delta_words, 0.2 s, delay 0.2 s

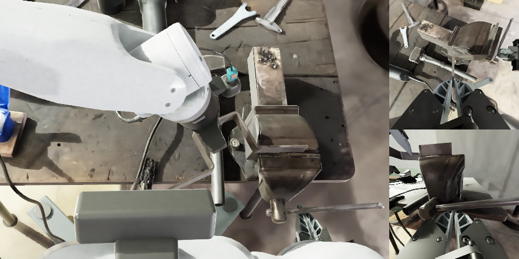R 300 792 182, -22 16 96, 97 1 22, 0. L 102 661 296, 36 92 18, 45 0 -89, 5. Camera 847, 11 91 39, 99 -12 0

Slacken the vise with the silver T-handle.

R left 44 up 54 near 1 tipaway 1 L left 1 away 1 tipaway 0 close 5
